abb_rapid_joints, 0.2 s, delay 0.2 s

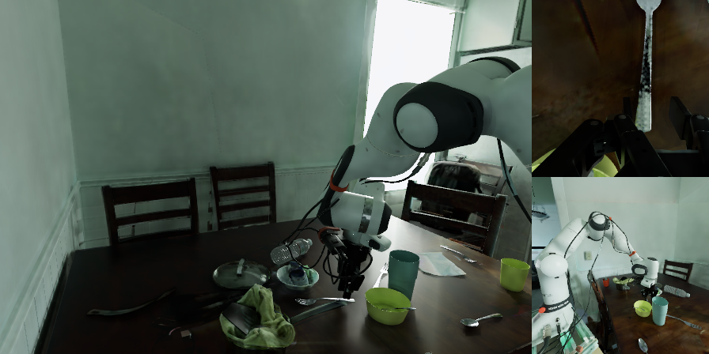R joints 2 41 -30 -114 51 144 70, 269 534 33, -11 11 -99, 69 73 1, 40. Camera -563 163 573, 75 62 -22, 64 -77 2
MoveAbsJ [2.1,40.6,-30.2,-114.0,50.7,143.5,69.6], vmax, fine, tool0;
g_MoveTo 40.3;

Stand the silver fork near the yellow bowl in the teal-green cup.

MoveAbsJ [2.2,40.1,-30.2,-114.6,50.5,143.4,69.7], vmax, fine, tool0;
g_MoveTo 40.2;
